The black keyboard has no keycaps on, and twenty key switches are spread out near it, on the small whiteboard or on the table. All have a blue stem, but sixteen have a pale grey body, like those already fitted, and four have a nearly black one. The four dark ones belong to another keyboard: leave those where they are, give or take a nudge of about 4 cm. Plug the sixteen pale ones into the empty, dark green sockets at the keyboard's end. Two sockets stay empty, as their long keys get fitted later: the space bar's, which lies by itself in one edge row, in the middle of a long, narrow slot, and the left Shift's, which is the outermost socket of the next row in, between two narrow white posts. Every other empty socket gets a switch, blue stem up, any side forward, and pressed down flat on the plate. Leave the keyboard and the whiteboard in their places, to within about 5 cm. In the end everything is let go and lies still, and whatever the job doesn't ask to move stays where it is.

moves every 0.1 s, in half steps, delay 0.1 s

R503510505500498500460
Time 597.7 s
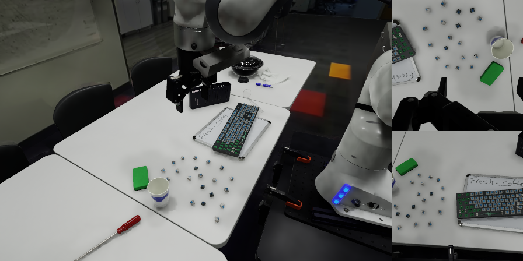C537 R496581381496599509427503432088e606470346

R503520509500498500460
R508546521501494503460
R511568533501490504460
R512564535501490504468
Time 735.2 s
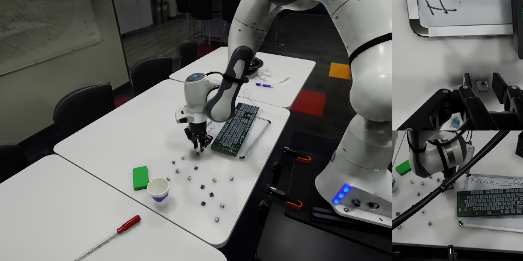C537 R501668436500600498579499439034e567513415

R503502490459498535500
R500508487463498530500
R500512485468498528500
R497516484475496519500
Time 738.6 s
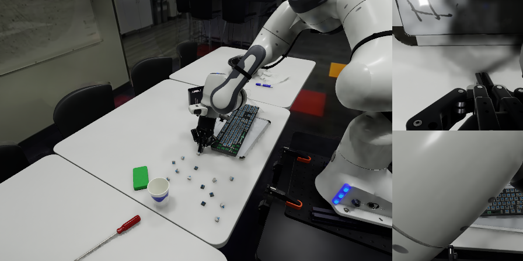C537 R501672435480594472580500441006e589526430

hold
hold
R503498497
R503498497
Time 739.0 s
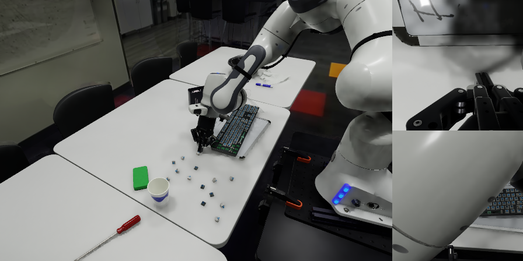C537 R501672435480594473580500440006e589526430

R503498497
R503498497
hold
hold
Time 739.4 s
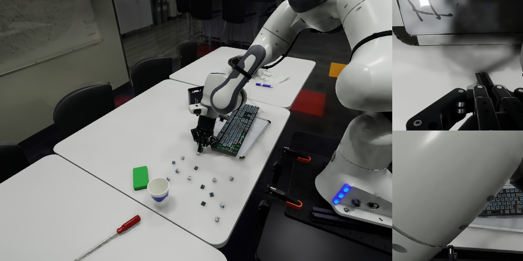C537 R501671435480594473580500440006e588526430

hold
hold
hold
R499500502500500500490
hold
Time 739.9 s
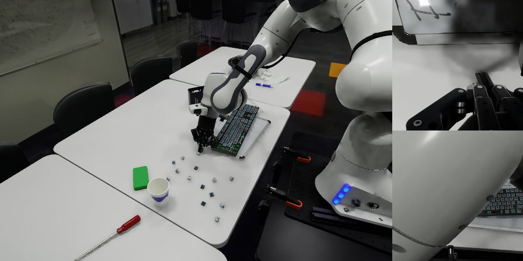C537 R501671435480594473580500440005e588525430

R499500502500500500495
hold
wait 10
R500456500
R500410500
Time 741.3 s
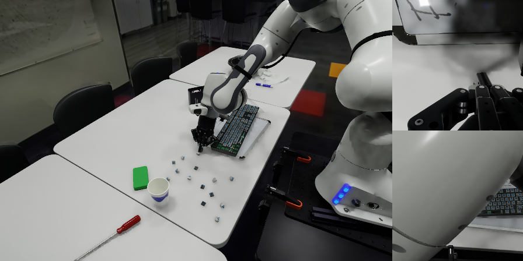C537 R501671435480594473580500440003e589524429

R504386499505498497498
R514378494509498492498
R528408492522496482498
R535440490533494475498
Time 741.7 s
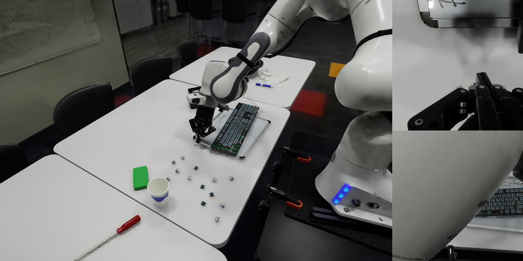C537 R499656438480595478580503440003e589514425

R540468492541492469498
R540482500548492469498
R536486507551492470498
R534486513551492472498
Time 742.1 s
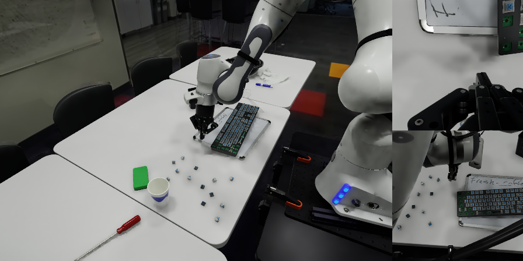C537 R505654438496600499583503444003e579503414

R534486513551492472498
R534488513548494473498
R536490513547494471498
R539494515548494469498
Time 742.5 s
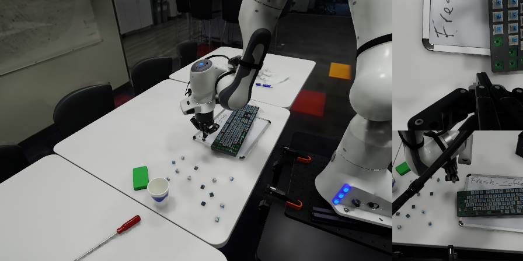C537 R508653440509597524586505449002e566498402

R539496516548494467498
R536496518548494467498
R534498519548496467498
R531500520546496466498
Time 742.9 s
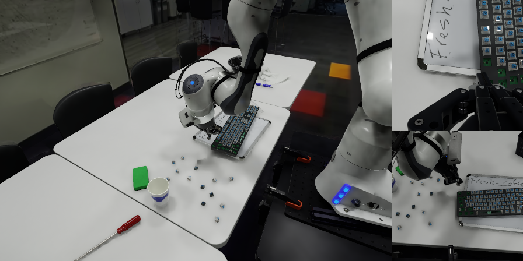C537 R514651442523585548588503452002e557497393

R531508520546494466498
R529514522545494464498
R525522520542496465498
R521528519542496467498
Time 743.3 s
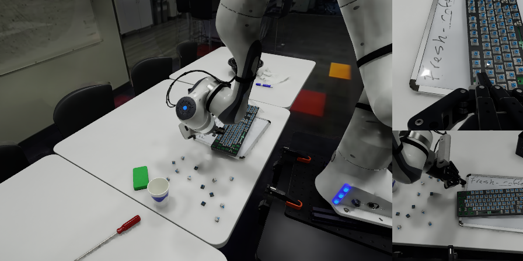C537 R519649444534567566589499455002e550501387

R514534517534496473498
R512538516526496477498
R508536515519498481498
R507534513515500486498
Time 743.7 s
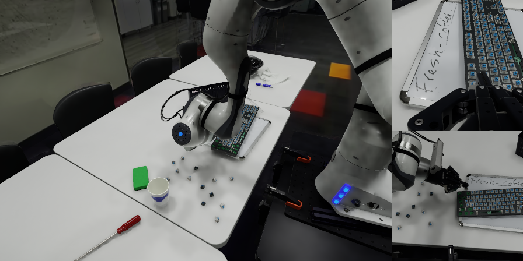C537 R521652446539552576590496456002e542508384

R507534511512500489498
R506530508507500490498
R505526506505500491498
R503524503502500492498
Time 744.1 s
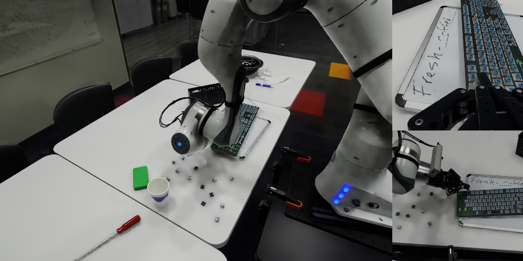C537 R521654447541547578590495456002e539512383

R503520503
R504518501
R504516499
R504516499
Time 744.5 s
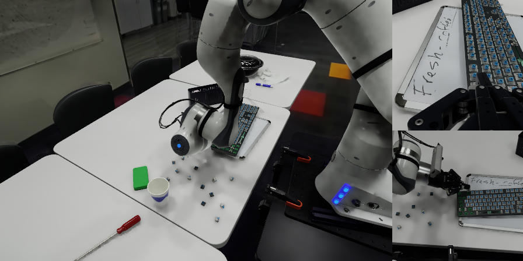C537 R521655447541547578590495456002e538513384

R504514499
R503512499
R503506499
hold
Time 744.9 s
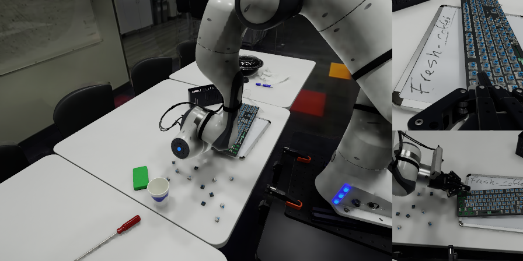C537 R522657447542545579590494456002e537515384

hold
R500496500
R501496498
R503496499
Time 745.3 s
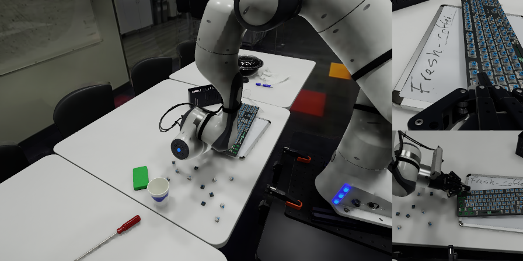C537 R521657447542545579590494456002e537516384

R503496499
R503496497
R503496497
R503496497
R503496499
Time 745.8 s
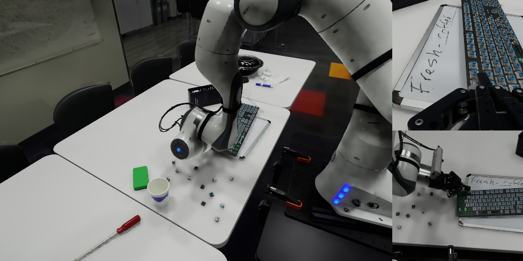C537 R521657447542545579589493456002e537516384

hold
hold
hold
hold
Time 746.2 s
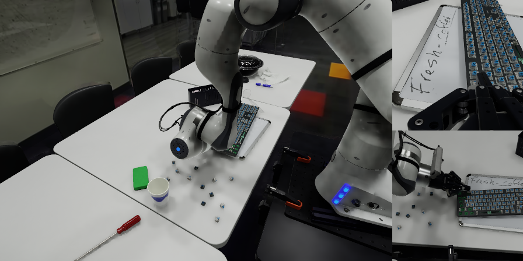C537 R521657447542545578589493456002e537515384

hold
R503500497
R503500497
hold
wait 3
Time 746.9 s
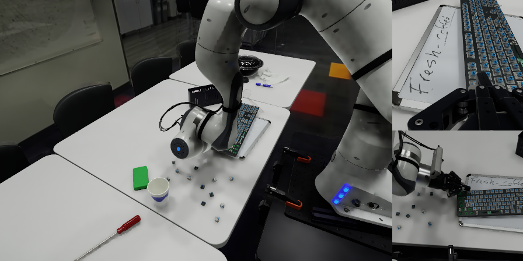C537 R522657447542545578589493456002e537515384

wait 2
R498506499
R497510497
R497512497
R496514499
R498516499
R498518499
R498520499
R498524499
R498524499
R498526499
R496524501
R494524500
R493522502
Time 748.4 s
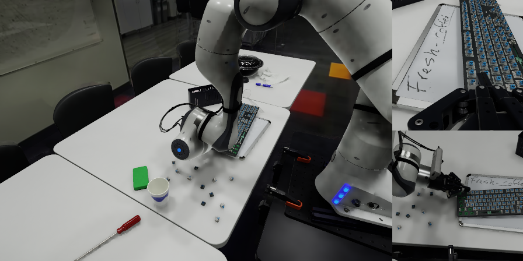C537 R522657447543545578589492456002e537516384

R493522502
R493522502
R493520502
R491520503
R492516504
R492510504
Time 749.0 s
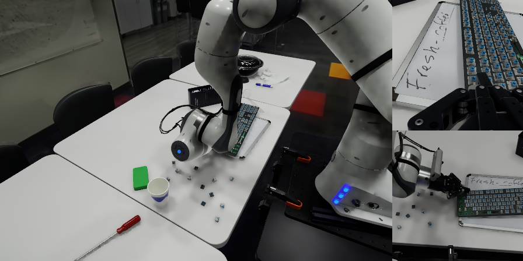C537 R522659447542546578589493456002e536517384

R497508501
R499504502
R499504502
R500504500
R497504497
R494502494
R490502493
R488502492
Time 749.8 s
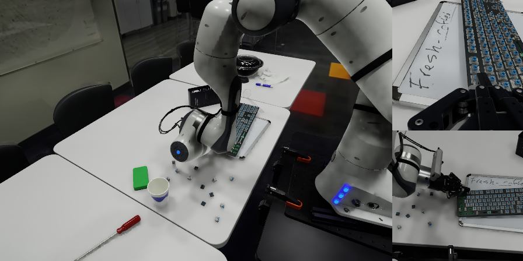C537 R521660447542545578589493456002e536518384

R490502493
R492502491
R495498494
R495496494
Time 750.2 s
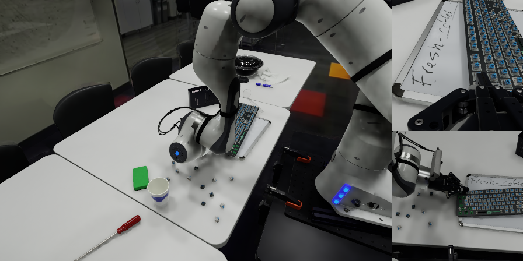C537 R520660446542545578589494456002e535519383

R499496496
R501498498
R501500498
R503502499
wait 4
R508502496499500502498
R511504493497500503498
R516504490495498509498
R521504488494498513498
R523506488493498517498
R525506487490496518498
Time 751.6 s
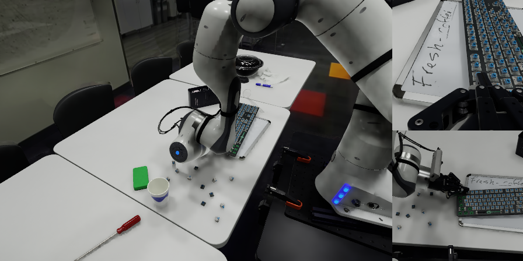C537 R520661446541547578589497455002e536518383

R523506488490496518498
R523506488488496517498
R520506490489496515498
R518506491489498513498
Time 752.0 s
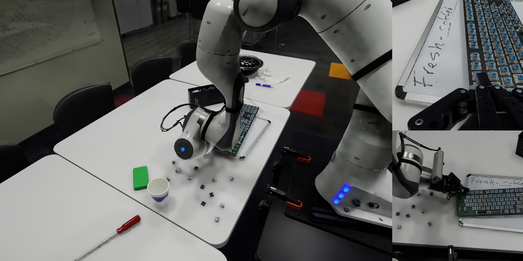C537 R521661446537551578590503456002e537515384

R518506491491498510498
R518506491492498506498
R516506490492496504498
R516504490492496504498
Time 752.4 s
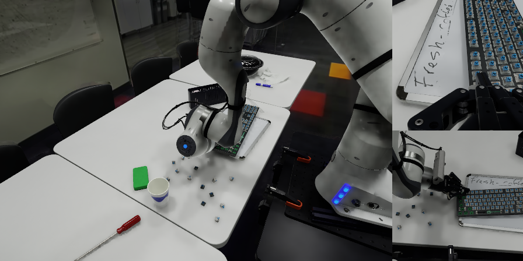C537 R521661446535553577589505455002e538514384

R516504490492496504498
R516504490492498504498
R516504490492498504498
R516504490492498504498
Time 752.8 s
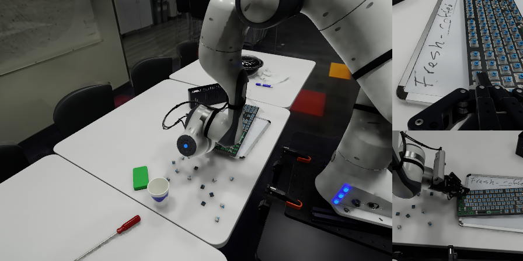C537 R521661446535553577589505456002e538514384

R511504493493498502498
R507504498493498502498
R502504501493498502498
R503506499493498502498
R503506499493498502498
R503506499493498502498
R503506499493498502498
R503506499493498502498
R503506499493498502498
R503506499493498502498
R503506499493498502498
R503506499493498502498
R503506499493498502498
R503500499493498502514
R503494497493498502509
R506476495495498503508
R508456496
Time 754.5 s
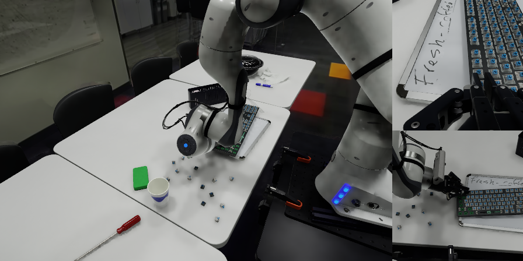C537 R520661446535554576589505456011e539513384

R504442493491498503500
R502432488486496506500
R498436474472496508522
R496444461460496513522
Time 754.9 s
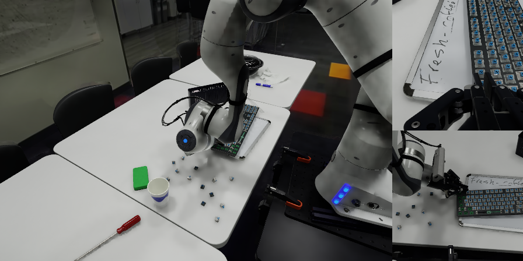C537 R518658445532559574590506456014e541509384

R490454446453498515520
R486460437451498516511
R482466431449496515500
R479470428449494515500
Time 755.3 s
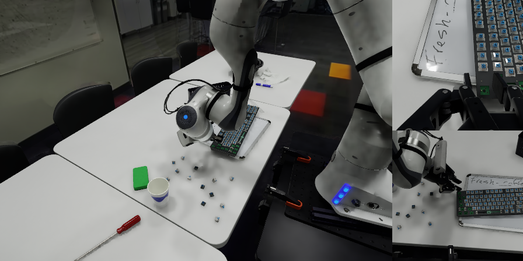C537 R513656438525578558589504455034e548502387

R479472428451494516500
R479472428451494516500
R480474429453492517500
R480474429453492517500
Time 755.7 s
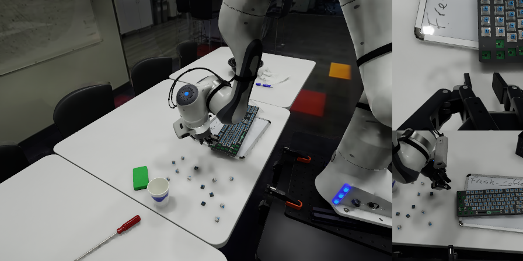C537 R506655428516592536589502455034e555498391

R480476429452492519500
R481476427452492519500
R481478427452490519500
R481480427452490519500
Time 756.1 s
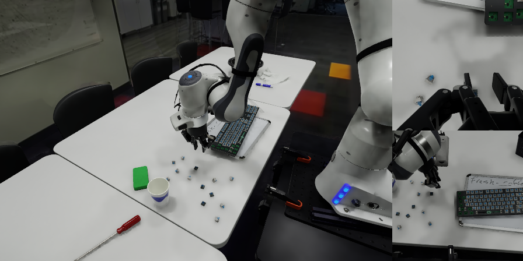C537 R500654418506599513590500456034e561497397

R479494426452490519500
R477512426452490520500
R479532428454490521500
R477548432455490522500
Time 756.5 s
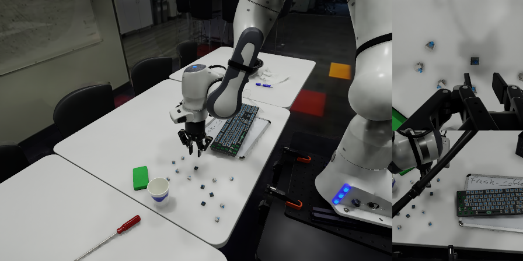C537 R496655409497599490591499458034e568501407

R478554443460492519500
R476554455467492517500
R479538468477492512500
R481532475484492510500
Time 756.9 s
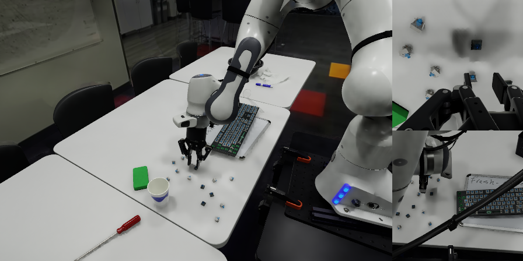C537 R494663403489596474591499459034e572512417

R483524480489492507500
R489516482492492506500
R494512486494494505500
R497510489497494503500
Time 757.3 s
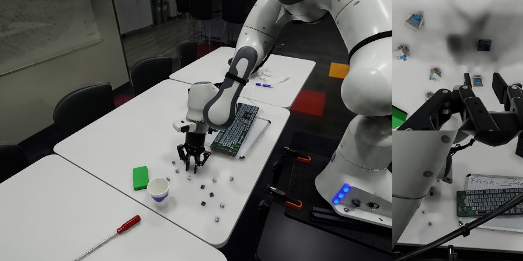C537 R492668401487594469591499459034e572519421

R500510492499494504500
R502506494499492502500
R503506497501492503500
R505508497502492501500
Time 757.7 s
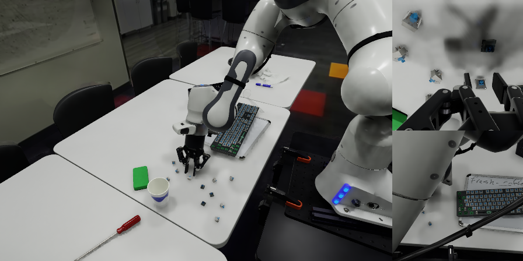C537 R491670400486594468591499458034e572521422

R507508498502492501500
R507508498502492501500
R505504497502490501500
R505500497504490501500
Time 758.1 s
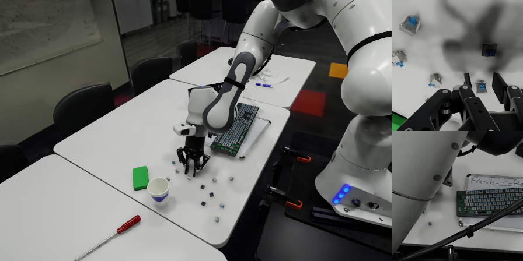C537 R491671400486594468591499458034e572523423

R506498495504490501500
R506496495504492501500
R506496495504490499500
R508496496503492499500
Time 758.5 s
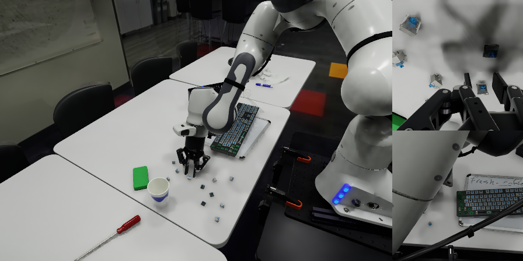C537 R491672400486594468591500459034e571523423

R507494498503494499500
R508494500
R508494502
R508494502
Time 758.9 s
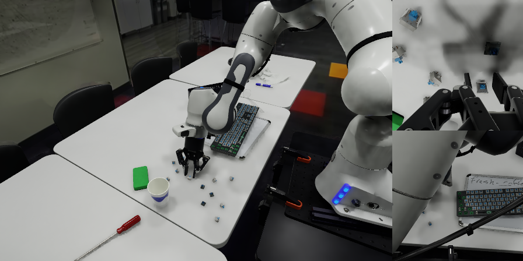C537 R491672400486594468592500461034e571523423

R508494502
R509496499
R507498498
R505498497
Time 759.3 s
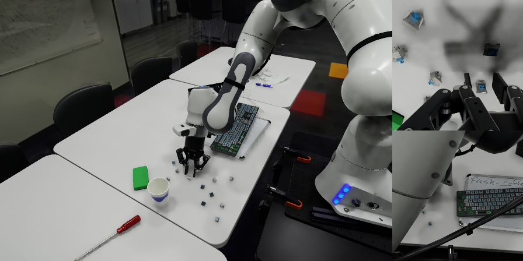C537 R491671400487594468592500462034e571522422

hold
hold
hold
hold
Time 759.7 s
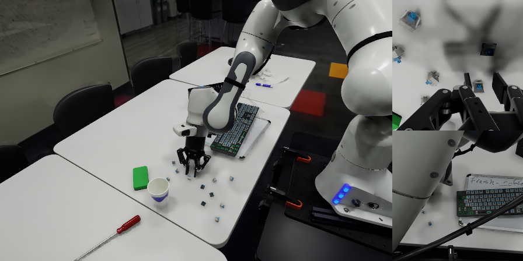C537 R492671400487594468593500462034e571522422

hold
R498502499500502500472
R497502497500502500472
R497502497500500500475
R497502497500500500485
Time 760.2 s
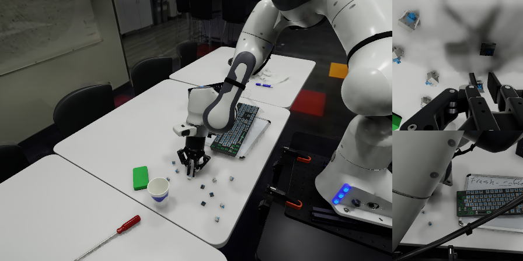C537 R492671400488594468592499462013e571522422

R498502499499500502494
hold
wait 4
R498502499499500502494
R498502499499500502494
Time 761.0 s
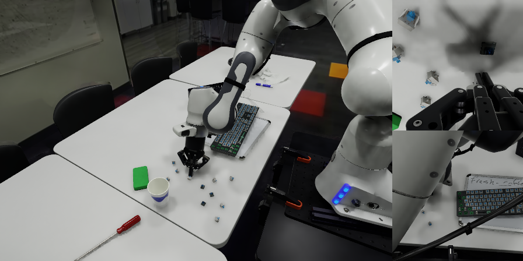C537 R492671400488594468592499462005e571522422

R497502501499500502495
hold
hold
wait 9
R499456497
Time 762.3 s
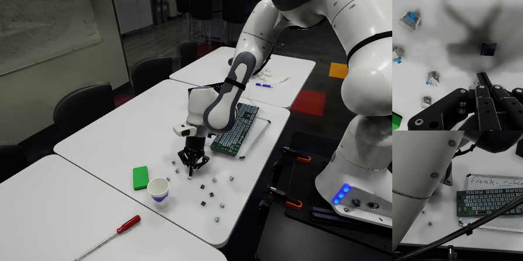C537 R492671400487594468592500462002e572521422

R499412497
R508386502506500495498
R524376510512500489498
R550402520528500477498
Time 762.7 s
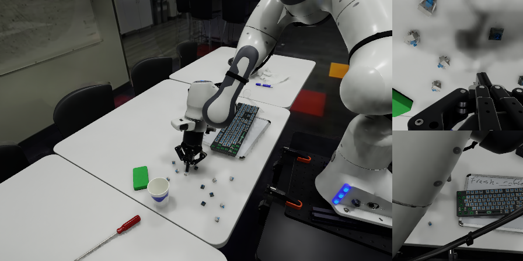C537 R488661401483594469592504462002e574516421

R567428525541500471498
R580454533549502465498
R584468545556502463498
R583470557559502466498
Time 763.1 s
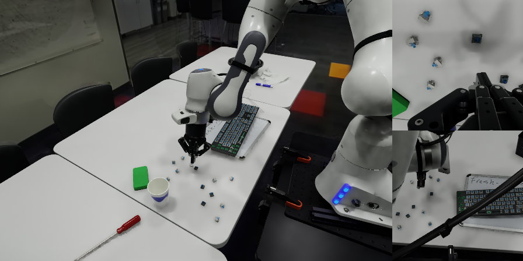C537 R497656404495599486593499463002e571503410

R583470564560504469498
R581468568560504469498
R580468567560506471498
R576466566559506472498
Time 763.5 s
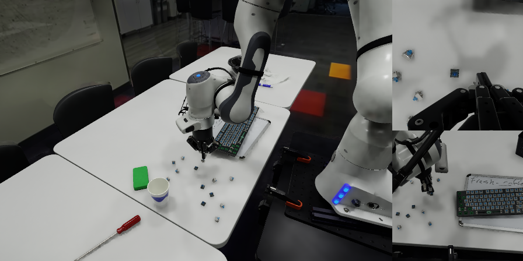C537 R508656413510599513593495464002e562496397

R571468566558506474498
R569468566558506474498
R568468565558506474498
R565468567560506477498
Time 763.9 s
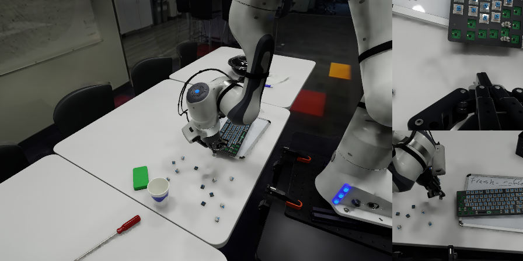C537 R519656421523590538592492462002e557495389

R564472564559504479498
R564476564559504479498
R560482561557504480498
R541484549542504486498
